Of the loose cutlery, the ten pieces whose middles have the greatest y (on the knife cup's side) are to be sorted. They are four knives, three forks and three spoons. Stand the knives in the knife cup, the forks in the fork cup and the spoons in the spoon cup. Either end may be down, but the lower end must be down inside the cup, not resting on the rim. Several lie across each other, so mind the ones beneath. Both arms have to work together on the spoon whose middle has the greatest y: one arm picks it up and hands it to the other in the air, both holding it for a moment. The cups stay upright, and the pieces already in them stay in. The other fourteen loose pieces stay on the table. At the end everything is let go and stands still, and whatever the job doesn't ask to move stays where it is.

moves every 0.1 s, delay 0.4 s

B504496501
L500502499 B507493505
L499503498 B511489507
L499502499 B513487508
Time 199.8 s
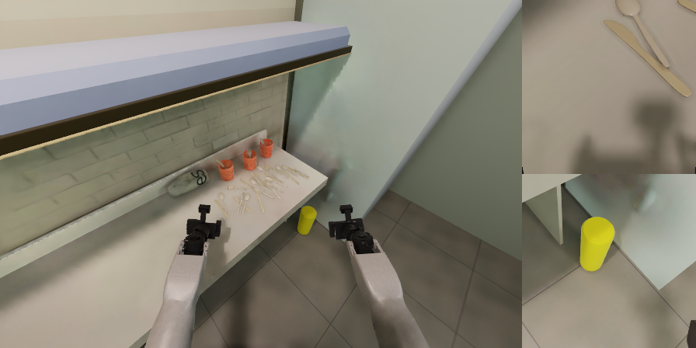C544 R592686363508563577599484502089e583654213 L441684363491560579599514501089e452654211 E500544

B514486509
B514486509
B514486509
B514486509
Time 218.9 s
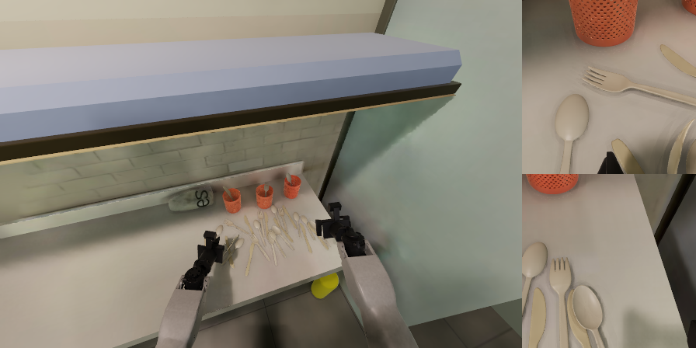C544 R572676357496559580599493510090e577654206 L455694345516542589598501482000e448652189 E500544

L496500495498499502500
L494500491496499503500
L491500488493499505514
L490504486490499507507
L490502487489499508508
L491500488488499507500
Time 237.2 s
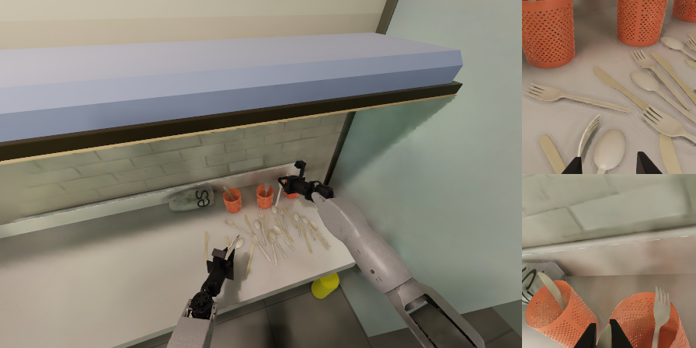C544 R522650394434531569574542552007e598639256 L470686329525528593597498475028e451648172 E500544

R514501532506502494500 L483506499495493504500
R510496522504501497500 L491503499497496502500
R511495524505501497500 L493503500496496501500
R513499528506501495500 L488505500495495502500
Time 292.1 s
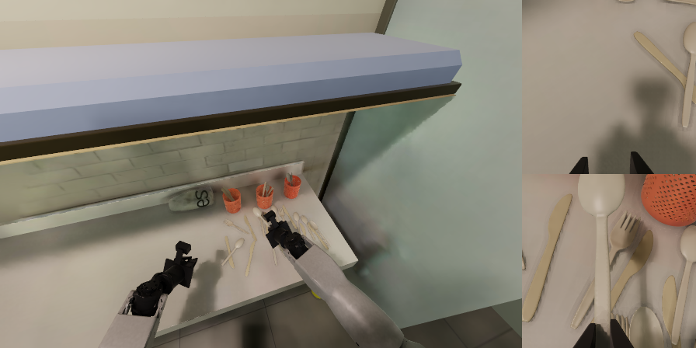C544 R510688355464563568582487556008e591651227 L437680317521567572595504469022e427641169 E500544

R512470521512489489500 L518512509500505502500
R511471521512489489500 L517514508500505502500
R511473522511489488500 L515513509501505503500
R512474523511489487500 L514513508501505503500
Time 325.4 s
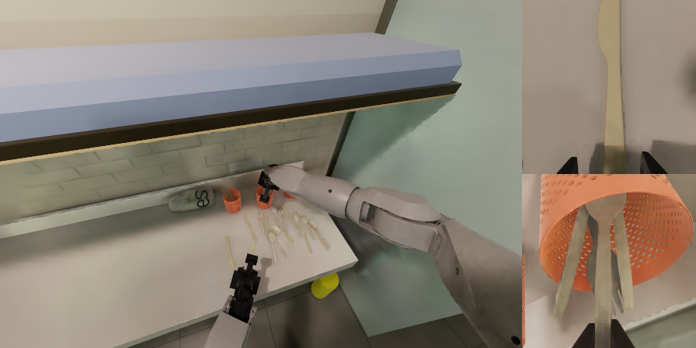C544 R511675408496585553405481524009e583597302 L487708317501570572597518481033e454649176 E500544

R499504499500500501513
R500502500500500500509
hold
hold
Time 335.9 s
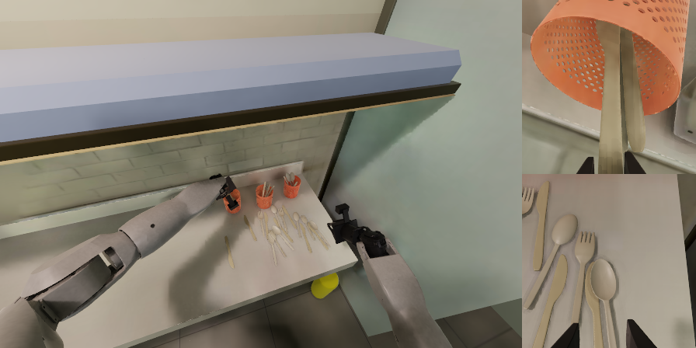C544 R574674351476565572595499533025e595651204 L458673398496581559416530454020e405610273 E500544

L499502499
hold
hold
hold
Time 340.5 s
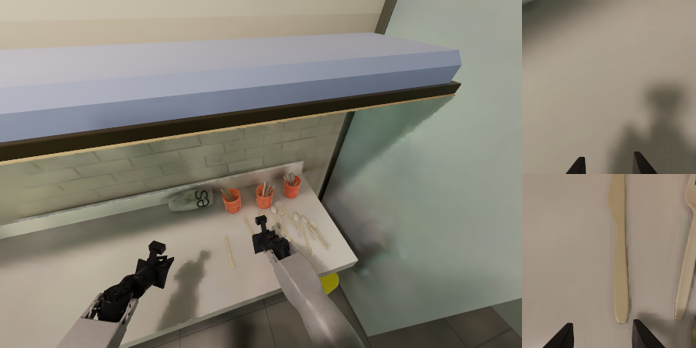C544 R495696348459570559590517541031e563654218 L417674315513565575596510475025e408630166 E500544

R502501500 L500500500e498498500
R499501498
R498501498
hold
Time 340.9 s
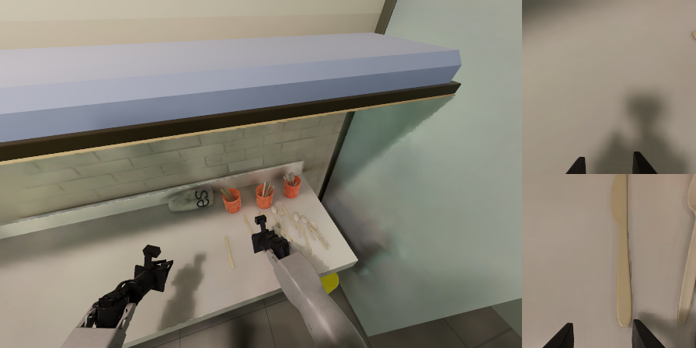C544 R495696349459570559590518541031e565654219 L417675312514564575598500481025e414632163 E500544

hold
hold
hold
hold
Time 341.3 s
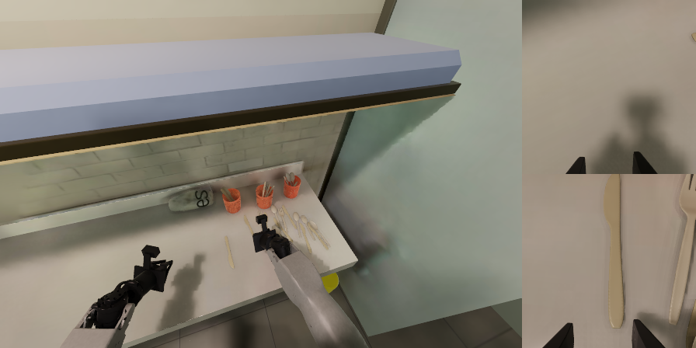C544 R495696349460570560590517540031e565654219 L417675312515564576598499482025e414632163 E500544

R497504505
R495509510
R493512513
R492511513
R491509510e500498515
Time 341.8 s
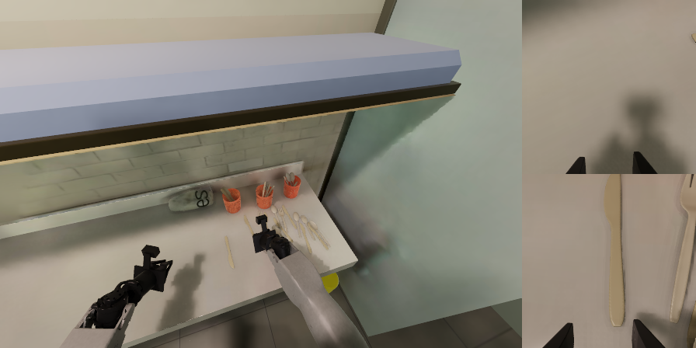C544 R495697349460570560590517540031e565654220 L417674312515564576598500482025e414632163 E500544

R492508507e503498513
R497504506
R502505505
R503506504
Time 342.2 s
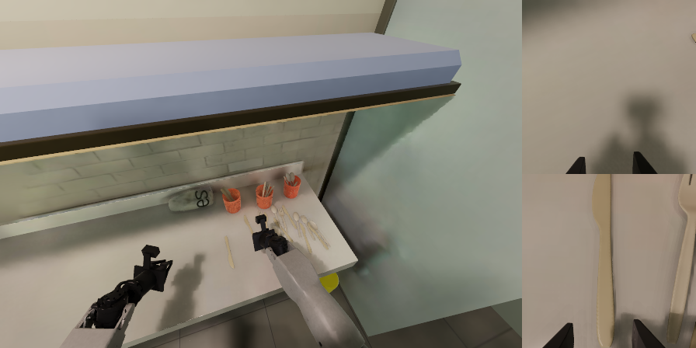C544 R494702353461570560590517540031e564653224 L417674312515564576598500482025e414632163 E500544

R501507503
R500507503
R499506503
R498504502e506499506
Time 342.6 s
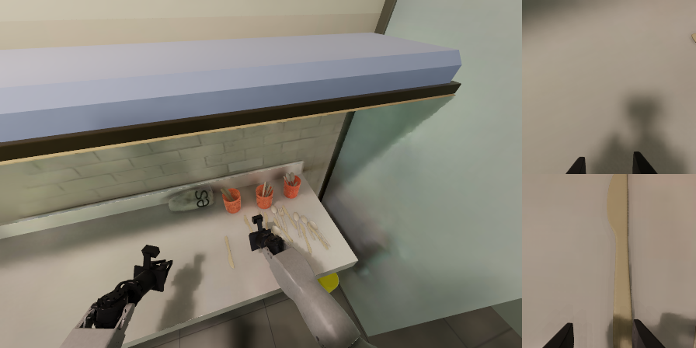C544 R491705354460570559590517541031e564653227 L417674312515564576598500482025e414632163 E500544

Re506499505
R500498502
R503499502
R502499502
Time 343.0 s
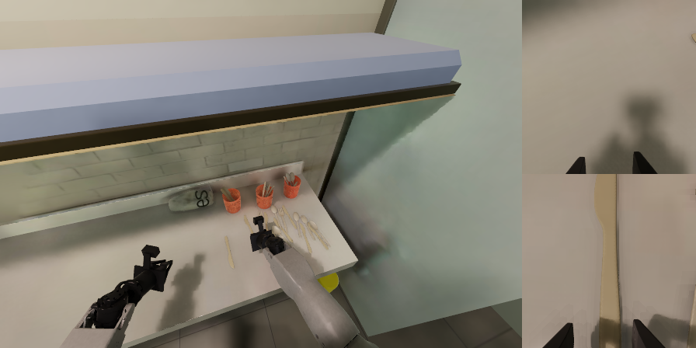C544 R492708355460570559590517540031e564653228 L417674312515564576598499482025e414632163 E500544

R502499502
R501499501
hold
hold
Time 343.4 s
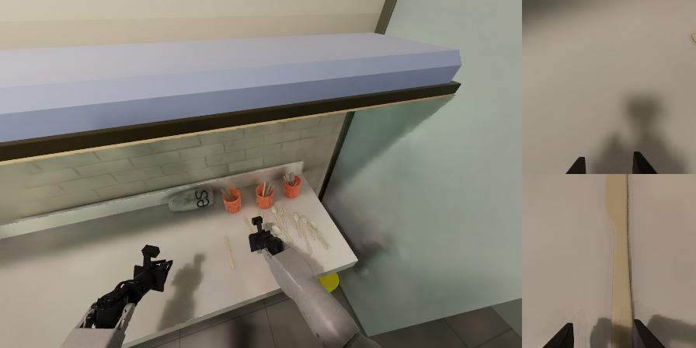C544 R490708354459570559590518541031e565652229 L417674312515564576598499482025e414632163 E500544

hold
R501500501
R503501501
R504502502
R503504502
R501506501
R500507500
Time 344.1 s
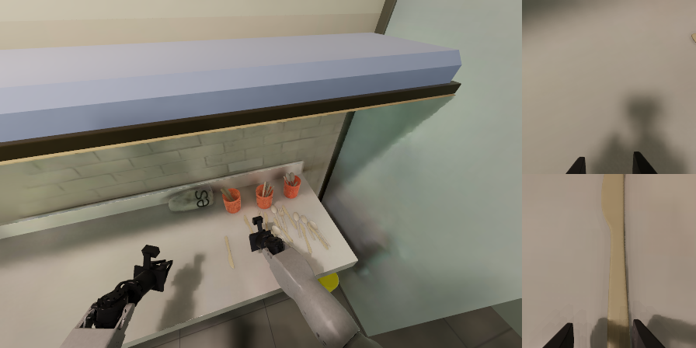C544 R491708355460570559590518540031e565652229 L417674312515564576598499482025e414632163 E500544

R499506499
R499506499
R498504499
R498504499
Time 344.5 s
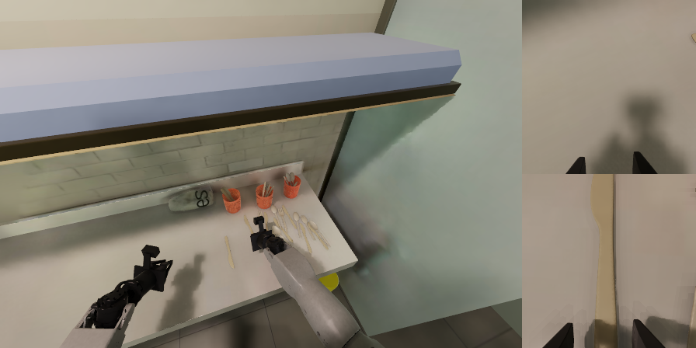C544 R492709356460570559590518540031e566652229 L417674312515564576598499482025e414632163 E500544

R499504499e504499504
R499504499e505499504
R500503499499500500469
R501503499499500500469
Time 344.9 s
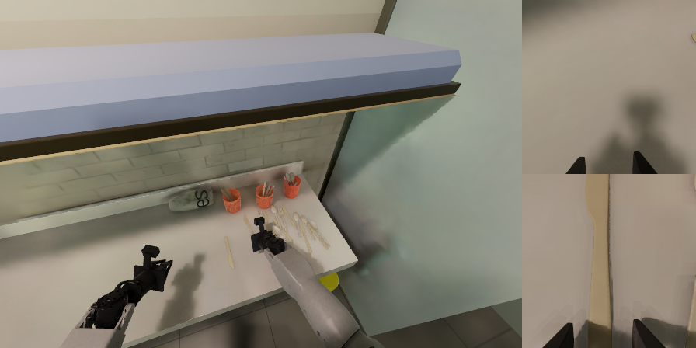C544 R493711356460569560590518540031e566652230 L417674312515564576598499482025e414632163 E500544

R499503498499500500484
R499503498500500500489
R499502498500500500489
R499502498499500500489
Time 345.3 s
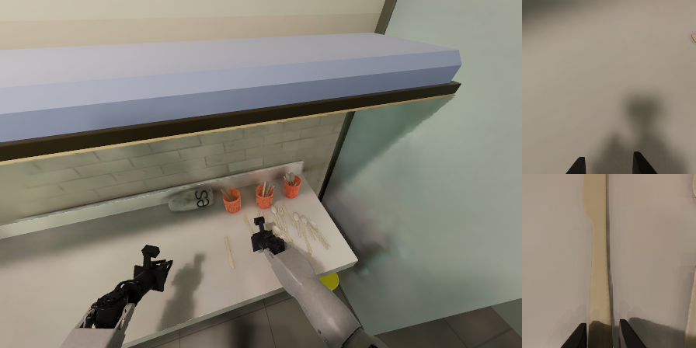C544 R493711356460569560590517540017e567652231 L417674312515564576598499482025e414632163 E500544

hold
hold
R500502499
hold
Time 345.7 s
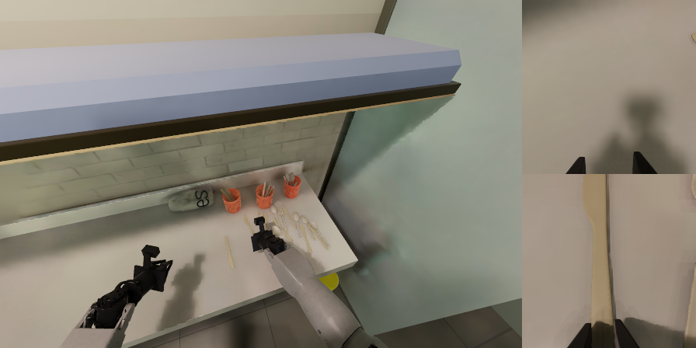C544 R493711357460569560590517540012e567652231 L417674312515564576598499482025e414632163 E500544

R501491499500500500506
R501481498
R500464499503496498500
R499451502506492497500
R501454507510489495500
R502460512513487494500
R502466512514486493500
R503468512514487492500
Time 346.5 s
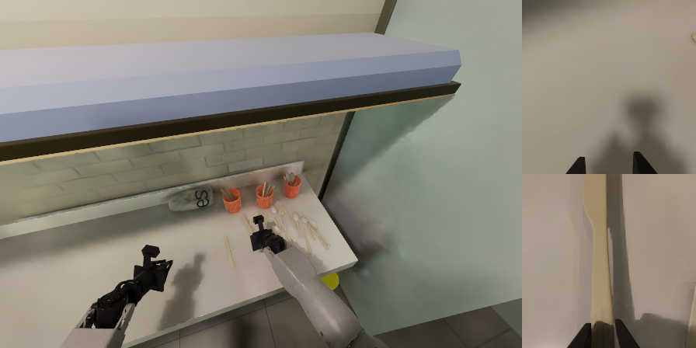C544 R492704354459570558589516543012e570652230 L417674312515564576598499482025e414632163 E500544

R503468513514487492500
R500466514514487493500
R499467515515487493500
R499468515515487492500
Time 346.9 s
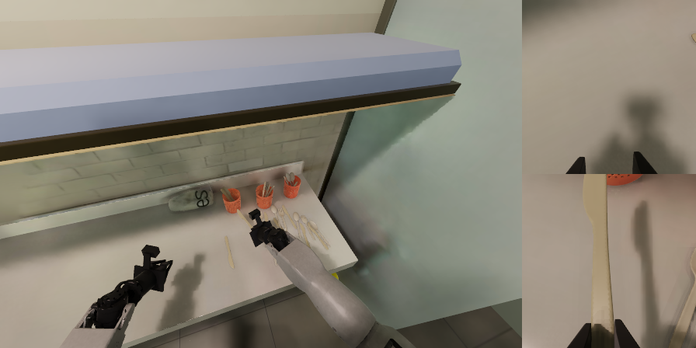C544 R491692356454566560580501560012e580650236 L417674312515564576598499482025e414632163 E500544

R498469515514487492500
R498468516514488492500
R497468517515488492500
R496470516514488492500
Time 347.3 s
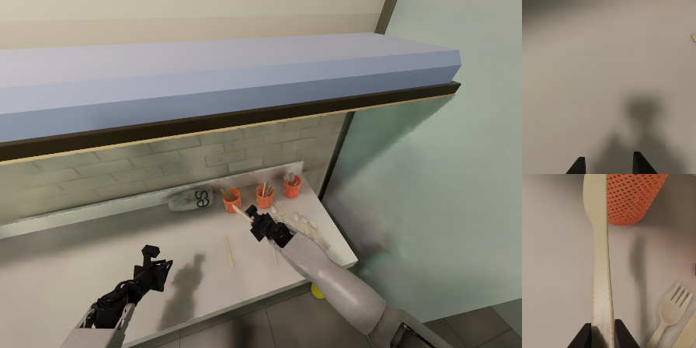C544 R491682359450561562566481572012e590646244 L417674312515564576598499482025e414632163 E500544

R495472516514488491500
R495471517514488490500
R495472518514489490500
R495472519514489490500
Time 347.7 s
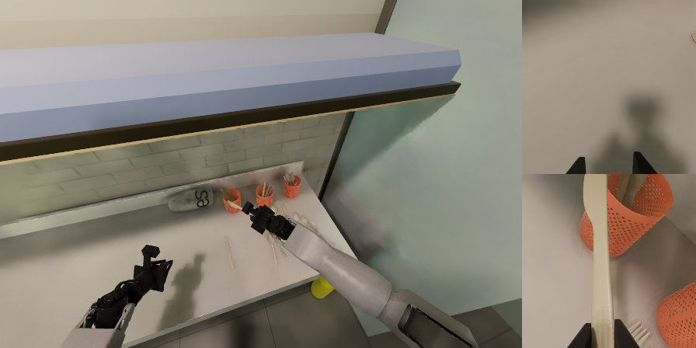C544 R489674364446556563550461577012e597640254 L417674312515564576598499482025e414632163 E500544

R495474518514489489500
R494476518513490488500
R494476519513490488500
R493476519512490488500
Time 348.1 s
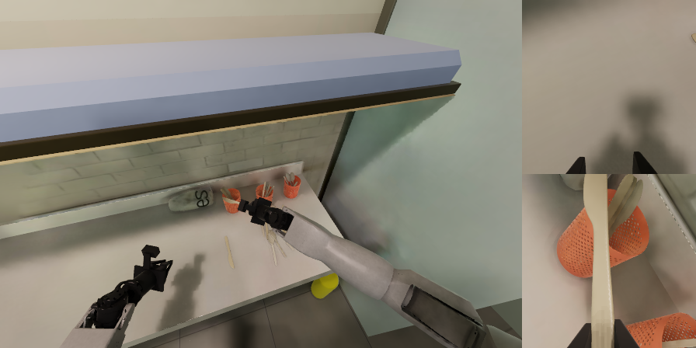C544 R487665368444553564530441575012e601633264 L417674312515564576598499482025e414632163 E500544

R493478520512491487500
R493479520512491486500
R492480519511491486500
R490480519510491486500
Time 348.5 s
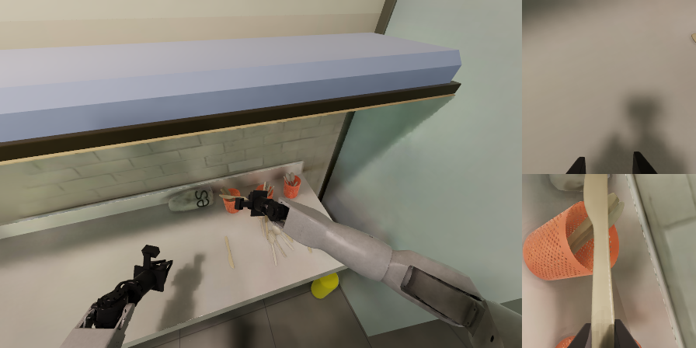C544 R485659374444552565508426567012e602625274 L417674312515564576598499482025e414632163 E500544

R488480519509491485500
R488481518508491484500
R489481518508492484500
R489482518507492484500
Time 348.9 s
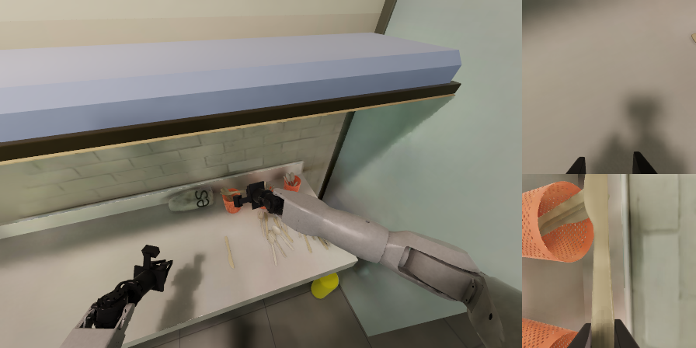C544 R485656381448554566485418556012e602616283 L417674312515564576598499482025e414632163 E500544

R489485518505492483500
R488486517504492483500
R487485517504491483500
R487487516503491483500
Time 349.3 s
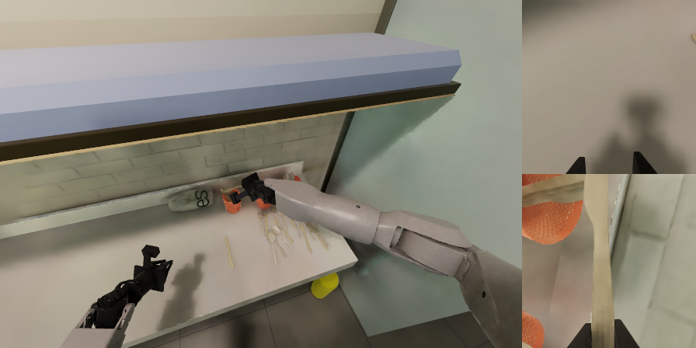C544 R482652387454559566464419546012e598607292 L417674312515564576598499482025e414632163 E500544

R489489516501491482500
R489490515500491482500
R488489514499491483500e470484511
R488490512499492485500e470490507
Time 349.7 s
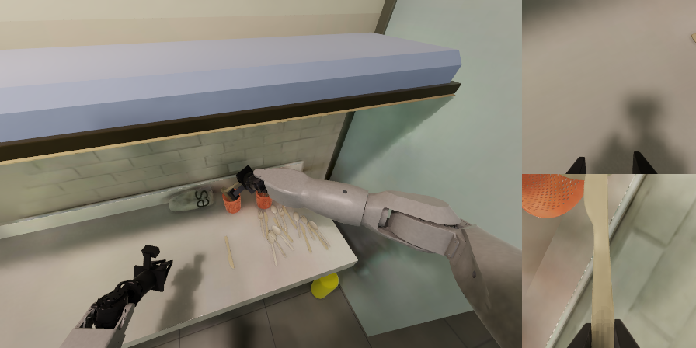C544 R480650394464567565438431537012e590596301 L417674312515564576598499482025e414632163 E500544

R489495506499494491500
R491499503497494491500
R494499504496493490500
R495495508497494489500
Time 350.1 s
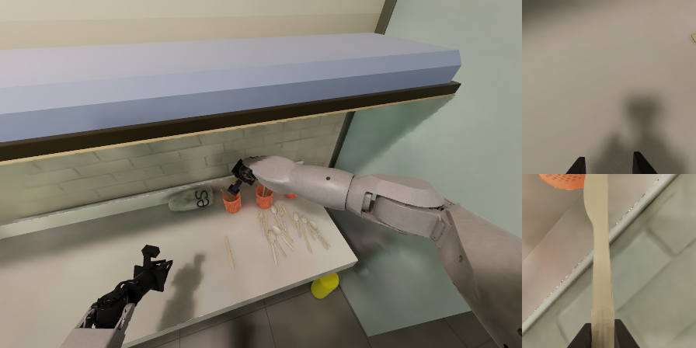C544 R478649400475576560419450530012e580588306 L417674312515564576598499482025e414632163 E500544

R494493505499496494500e485500500
R491494503499495495500e485503499
R492502500497494495500
R496507500496495493500
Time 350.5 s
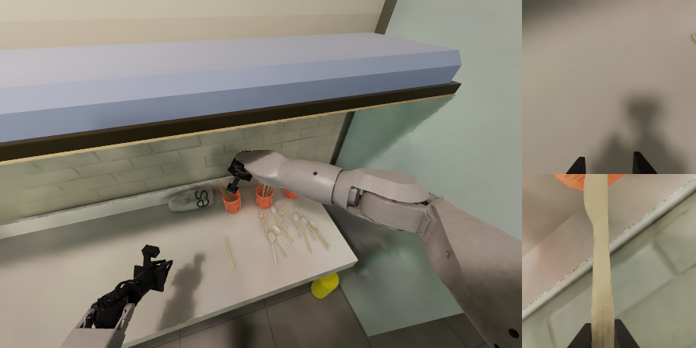C544 R477650402482581555411463525012e572586308 L417674312515564576598499482025e414632163 E500544

R494500500498497496500
R494496500
R496496499
R498498499
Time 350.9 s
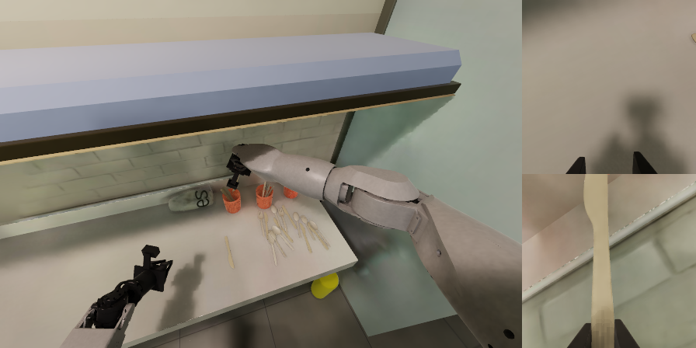C544 R476648405485583553407470522012e567585308 L417674312515564576598499482025e414632163 E500544

R498498499
R498498498
R499498499
hold
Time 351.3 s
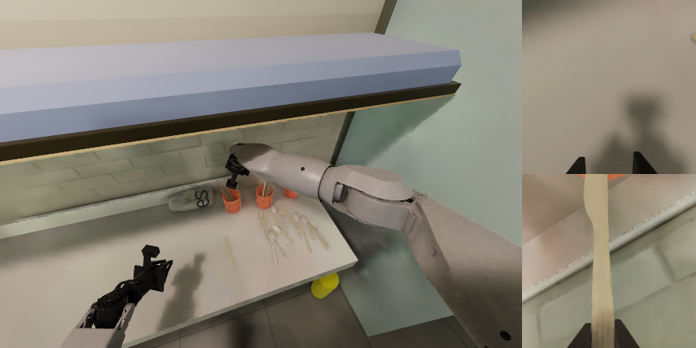C544 R475649405487585552406473520012e564584308 L417674312515564576598499482025e414632163 E500544

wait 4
R499509499
R499517498
R498530495
R498541492
R498534492e492524490
R497530493e492523489
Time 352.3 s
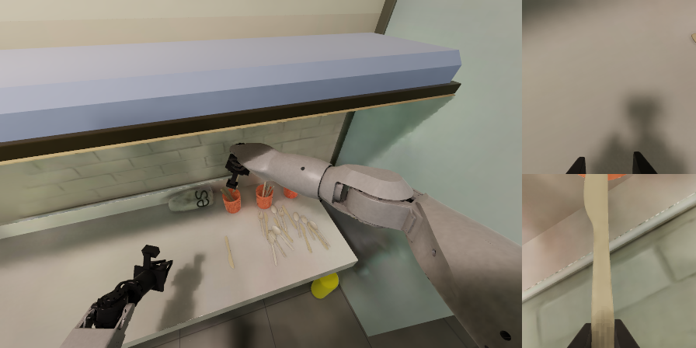C544 R475649405487585551406473520012e564585308 L417674312515564576598499482025e414632163 E500544

R497528493
R498522495
R498519496
R498517497
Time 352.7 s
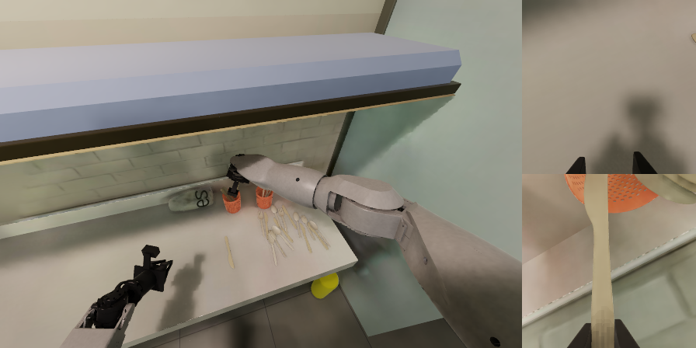C544 R475660404487585552406474520012e561590305 L417674312515564576598499482025e414632163 E500544

R498516496
R497515495
R498513497
R499511498e496510494
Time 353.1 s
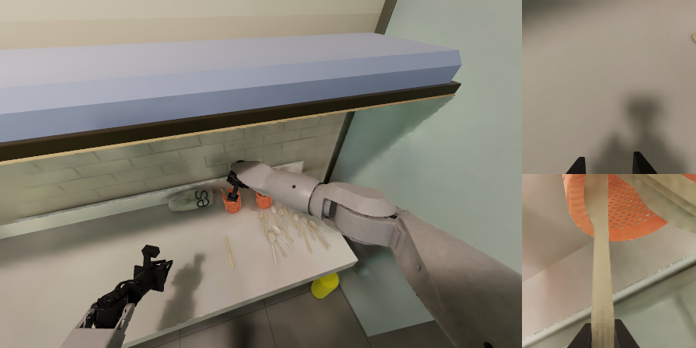C544 R474667403487585551406474520012e559594303 L417674312515564576598499482025e414632163 E500544

R499510498e496510494
R498513495
R498513495
R498509497
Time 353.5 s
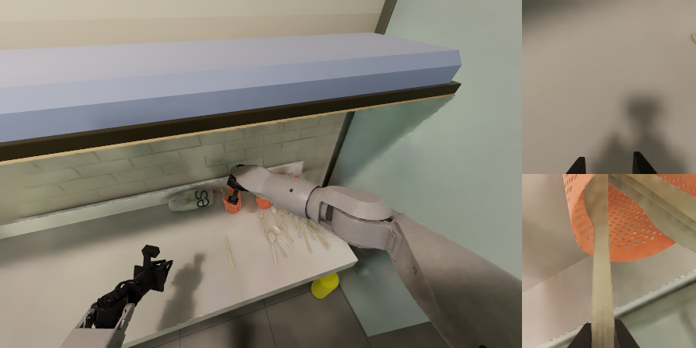C544 R474671402487585551405474520012e557596302 L417674312515564576598499482025e414632163 E500544

R498505498500500501514
R499503498500500501513
R499503498500500500509
R500503498
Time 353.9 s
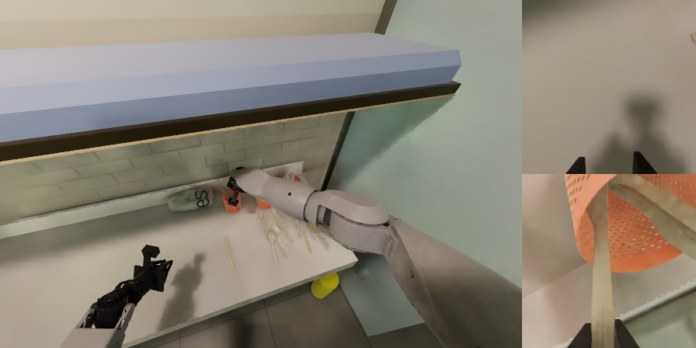C544 R474674402487585551406474520012e556599301 L417674312515564576598499482025e414632163 E500544

R499503498
R500503499
hold
hold
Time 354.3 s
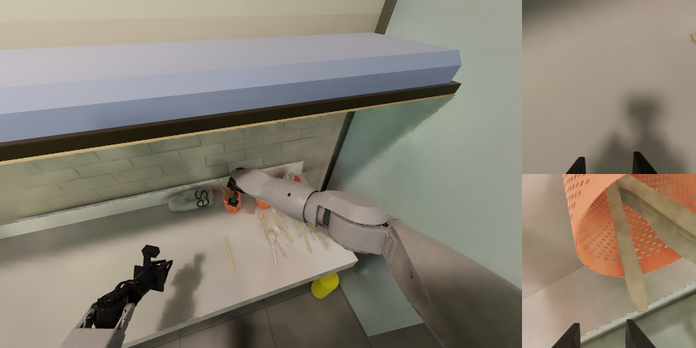C544 R474675402487585551406473520024e556599301 L417674312515564576598499482025e414632163 E500544

hold
hold
R500495495501501503500
R501490491502503505500
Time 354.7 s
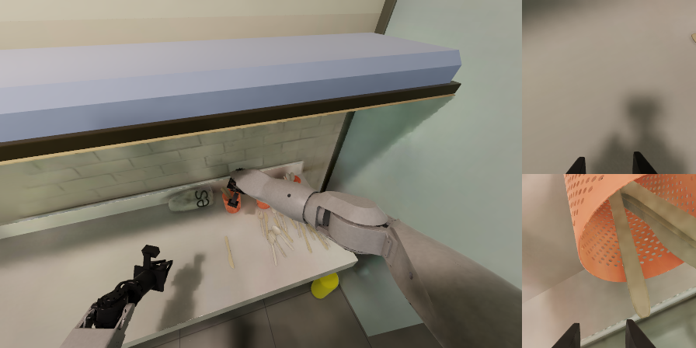C544 R474675401487585551406473520024e556599300 L417674312515564576598499482025e414632163 E500544

R502490484504506510500
R507492483505509513500
R510498479504510515500
R507501477503509516500
R503502475502508517500
R502503475502508518500
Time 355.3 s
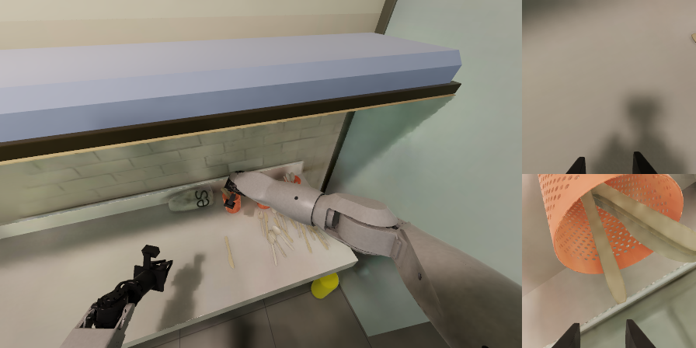C544 R471670398481580557410463523024e563602300 L417674312515564576598499482025e414632163 E500544

R502503475501508518500
R502505473499508518500
R503507474497508518500
R502507474497508518500
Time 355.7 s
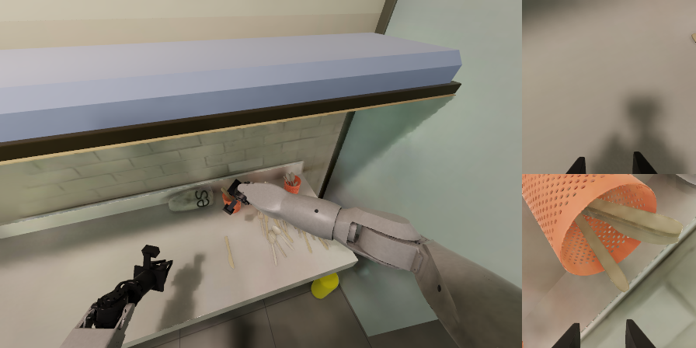C544 R472669390471571564425442531024e576610294 L417674312515564576598499482025e414632163 E500544

R501507474496508518500
R500508473495508518500
R501508473494508517506
R501509473493508517506
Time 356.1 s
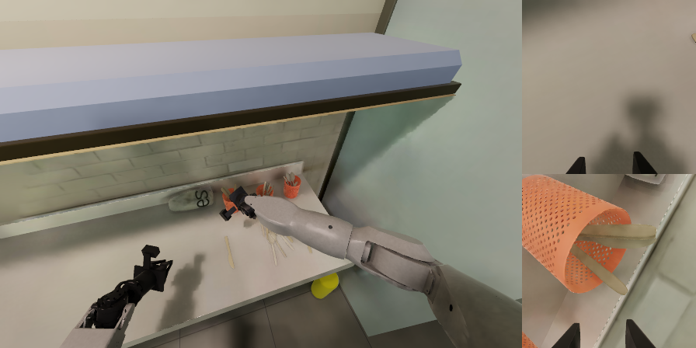C544 R472668381461562568446425538024e584620285 L417674312515564576598499482025e414632163 E500544

R500508474492508517506
R500509474492508516500
R499509473491508515500
R499509473490508515500
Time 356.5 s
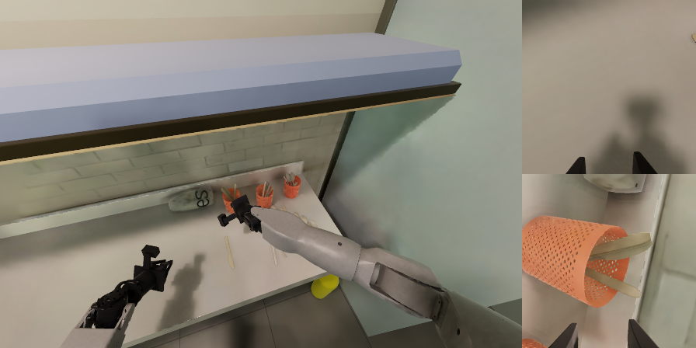C544 R471669372454555569472417547028e587629275 L417674312515564576598499482025e414632163 E500544

R498509474490509515505
R498509474489510515505
R495509472489510515505
R494508472489509514500
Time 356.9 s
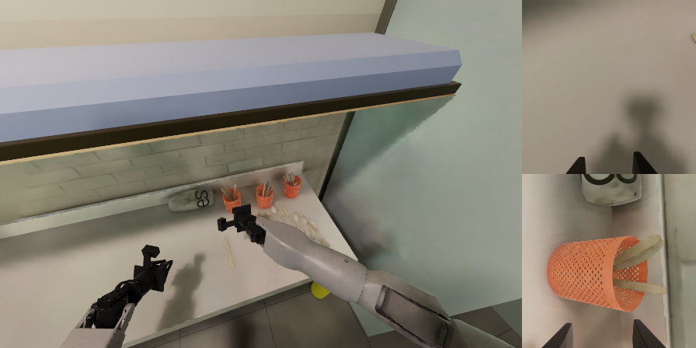C544 R471671364450552569493418556032e588637264 L417674312515564576598499482025e414632163 E500544

R495509473488510513500
R497508474488511513500
R496508474488511513500
R494509472488511512500
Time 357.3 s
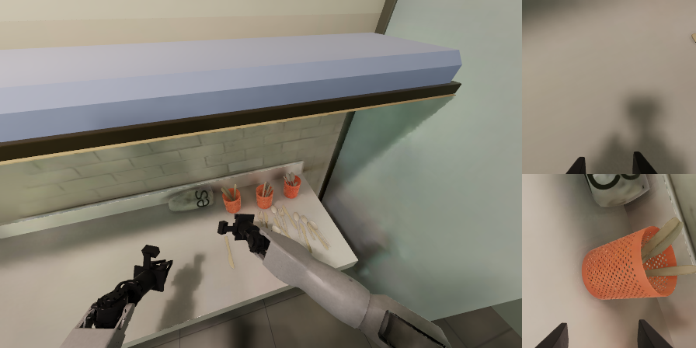C544 R472674355449551570521429567037e585645249 L417674312515564576598499482025e414632163 E500544

R495510474487511511500e473512457
R495509475487512512500e470510456
R494509474488513512505
R493510473488512511505
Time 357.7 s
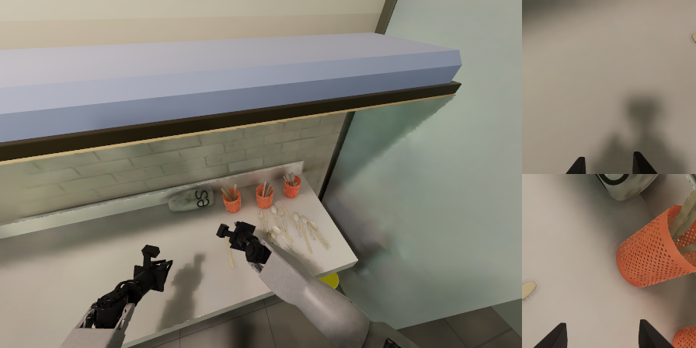C544 R472676346451553570543445572038e579650236 L417674312515564576598499482025e414632163 E500544

R494507481492507507500e486502478 Le500500500
R496502492497502503500e501500497 Le500500500
R502501495496506504500
R507501499497506503500e498500495 Le500500500
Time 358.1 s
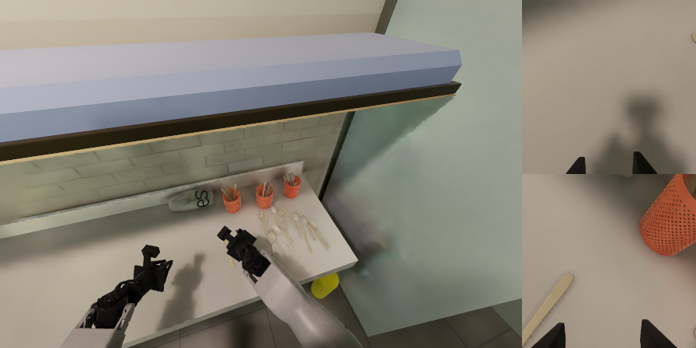C544 R472680338456557569563464569041e569654221 L417674312515564576598499482025e414632163 E500544

R501502496497503502500e504500501 Le500500500
R493500494e511500509 Le500500500
R501497503e513499513 Le500500500
R506501500497506503500
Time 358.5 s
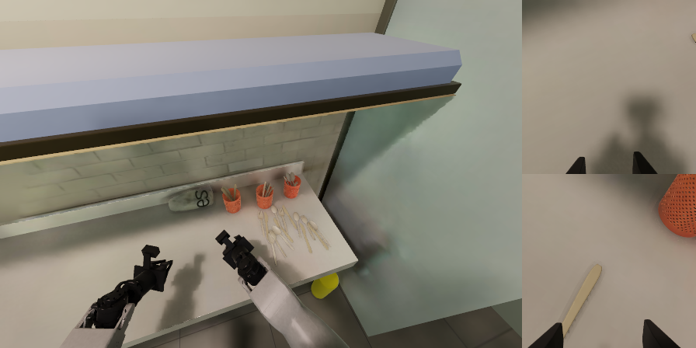C544 R471682335458559569570473566042e566654216 L417674312515564576598499481025e414632163 E500544

R505502497497505503500e498500494 Le500500500
R497504491497502502500e503500499 Le500500500
R491502490498499501500e510500509 Le500500500
Re513499513 Le500500500
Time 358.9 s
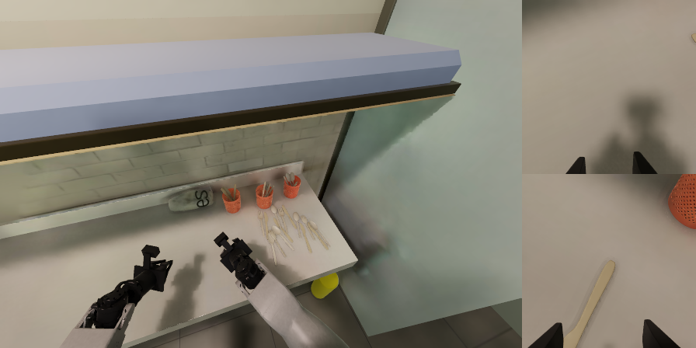C544 R468682331456560567571477567042e567654216 L417674312515564576598499482025e414632163 E500544

R503503497496506504500
R503503497496506504500e498500495 Le500500500
R496504491496503502500e503500500 Le500500500
R489502489498498501500e510499509 Le500500500
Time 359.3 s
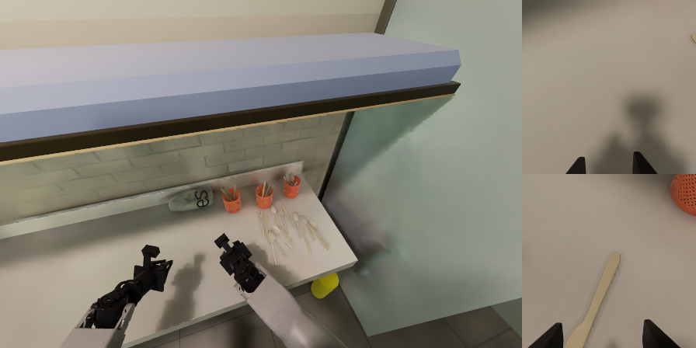C544 R468683329458561567575481564042e567654215 L417674312515564576598499482025e414632163 E500544

R497504491495505504500
R503503496496506504500e499500496 Le500500500
R499504493497503502500e505500502 Le500500500
R490502490e511499510 Le500500500
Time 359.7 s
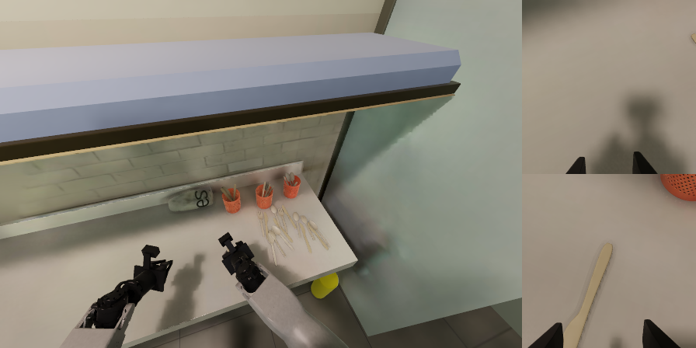C544 R471685330460562567579485560042e568654215 L417674312515564576598499482025e414632163 E500544

R497504492496506504500
R502503498496507503500e498500498 Le500500500
R500505494497503502500e506500504 Le500500500
R490503489498498501500e512499511 Le500500500
